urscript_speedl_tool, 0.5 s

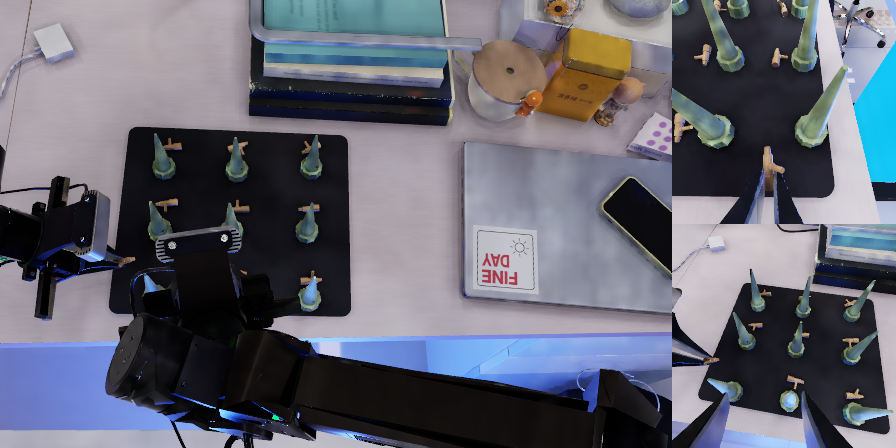R -57 687 219, -15 62 77, 98 -1 20, 48. L -180 805 274, 77 64 2, 3 -1 -100, 7. Camera 849, 10 92 38, 99 -11 0

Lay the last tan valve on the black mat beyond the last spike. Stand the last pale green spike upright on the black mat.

speedl(in_tool([-0.006, 0.145, -0.016, 0.11, 0.00, -0.07]), a=5) # right
rq_move(77) # right
speedl(in_tool([0.001, 0.002, 0.075, 0.00, 0.00, 0.00]), a=5) # left
rq_move(255) # left
